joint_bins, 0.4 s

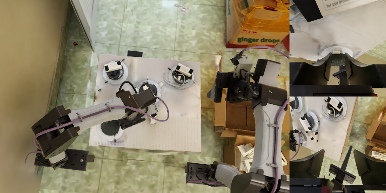R joints -8 82 73 -59 -28 -12, 292 -276 190, 39 42 -82, 24 -90 -35, 84. L joints -53 108 70 -53 1 8, 176 78 34, -2 0 -100, -88 -48 2, 37. Camera 31 -28 1037, 25 3 -97, 11 -99 0

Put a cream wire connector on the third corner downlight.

128 128 128 128 128 128 246 128 130 123 135 128 132 105
